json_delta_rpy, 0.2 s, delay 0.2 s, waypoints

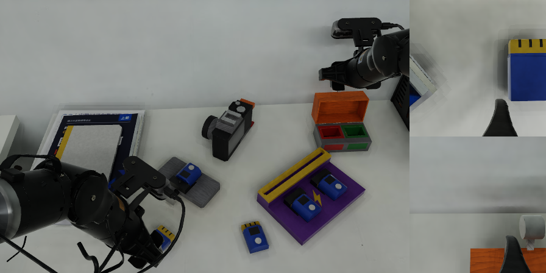R 577 -243 119, 65 1 -76, 1 -100 0, 40. L 258 153 58, 18 -17 -97, -65 -76 1, 54. Camera 6 29 581, 67 3 -74, 0 -100 -4

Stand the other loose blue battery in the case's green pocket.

{"right": {"position": {"x": -0.2, "y": 0.0, "z": -0.1}, "rotation": {"roll": 0.0, "pitch": 0.7, "yaw": 0.0}, "grip": 0.41}, "left": {"position": {"x": 7.1, "y": -4.6, "z": -22.1}, "rotation": {"roll": 0.1, "pitch": -0.1, "yaw": 0.1}}}
